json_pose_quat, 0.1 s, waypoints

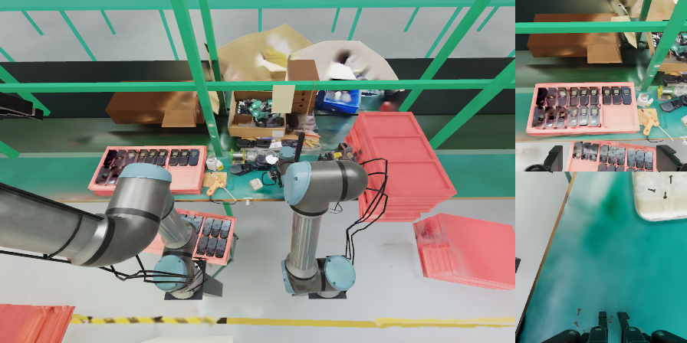R 508 -151 16, 0 0 -100, 94 34 0, 13. L 270 525 785, 49 0 -87, -1 -100 -1, 88. Camera -101 -16 1126, 53 0 -85, -1 -100 -1
{"right": {"position": [0.508, -0.151, 0.016], "rotation": [0.001, 0.575, 0.818, 0.002], "gripper": 0.013}, "left": {"position": [0.270, 0.525, 0.785], "rotation": [0.004, -0.967, 0.006, -0.255], "gripper": 0.088}}

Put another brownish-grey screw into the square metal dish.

{"right": {"position": [0.507, -0.151, 0.014], "rotation": [0.000, 0.573, 0.819, 0.001], "gripper": 0.000}}
